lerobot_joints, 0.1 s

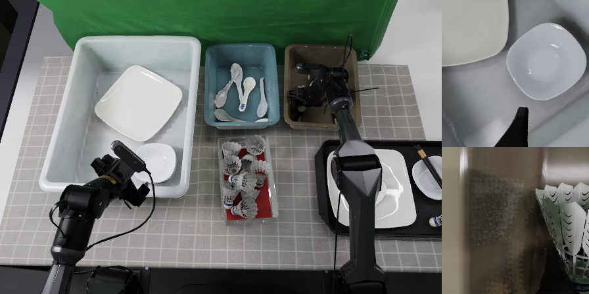R joints 4 143 -132 10 70 3, 550 -214 33, 21 18 -96, 1 -98 -18, 32. L joints -10 56 -54 -2 60 34, 243 254 217, 52 -10 -85, -59 -76 -27, 78. Camera -16 -5 1016, 38 5 -92, 2 -100 -4
{"right_j1.pos": 4.2, "right_j2.pos": 143.3, "right_j3.pos": -132.3, "right_j4.pos": 10.2, "right_j5.pos": 69.7, "right_j6.pos": 3.4, "right_grip.pos": 32, "left_j1.pos": -10.0, "left_j2.pos": 56.1, "left_j3.pos": -54.0, "left_j4.pos": -2.0, "left_j5.pos": 59.6, "left_j6.pos": 33.6, "left_grip.pos": 78}

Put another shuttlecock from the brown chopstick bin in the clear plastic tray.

{"right_j1.pos": 4.2, "right_j2.pos": 143.3, "right_j3.pos": -132.3, "right_j4.pos": 10.2, "right_j5.pos": 69.7, "right_j6.pos": 3.4, "right_grip.pos": 32, "left_j1.pos": -6.3, "left_j2.pos": 53.8, "left_j3.pos": -52.8, "left_j4.pos": 0.0, "left_j5.pos": 60.2, "left_j6.pos": 32.9, "left_grip.pos": 78}
